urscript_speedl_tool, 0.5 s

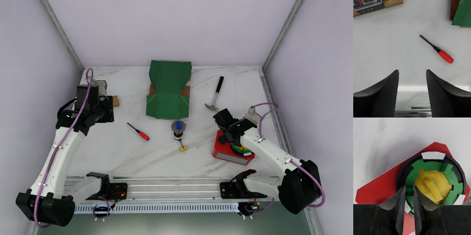R 284 843 401, 51 72 46, 68 -1 -73, 13. L -288 722 448, -1 71 70, 100 0 1, 43. Camera 960, 0 86 51, 100 0 0

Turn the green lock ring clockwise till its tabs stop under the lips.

speedl(in_tool([0.012, -0.005, 0.009, -0.30, 0.02, 0.34]), a=5) # right
rq_move(255) # right
speedl(in_tool([0.000, 0.000, 0.000, 0.00, 0.00, 0.00]), a=5) # left
rq_move(124) # left
